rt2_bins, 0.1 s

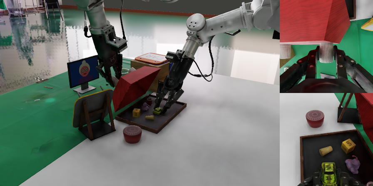R 335 11 29, 12 63 -76, 98 -19 0, 33. L 507 84 136, 6 -35 -94, 19 92 -33, 31. Camera -96 820 501, 50 -76 -40, -84 -55 0

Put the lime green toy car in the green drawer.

0 128 122 136 127 128 119 255 128 128 128 128 128 128 255
